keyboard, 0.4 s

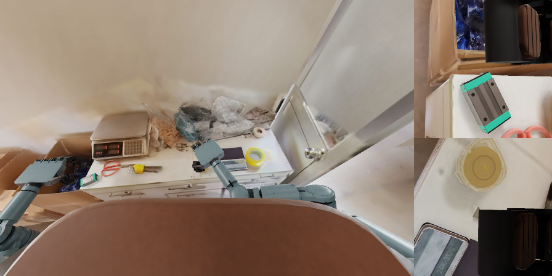R -23 599 345, 11 99 1, 10 0 -100, 90, tips -74 -59 117, -99 -161 117, -76 -175 113, -14 -82 62, 5 -92 53. L -633 604 271, -7 100 -4, -51 0 86, 64, tips -74 71 110, -84 144 115, -62 159 113, -12 82 61, 8 92 53. Base. Camera 741, 0 77 64, 100 0 0

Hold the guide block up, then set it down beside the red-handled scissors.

R> r8 j1 z4 L> d2 r8 s2 B 0 0 0.1
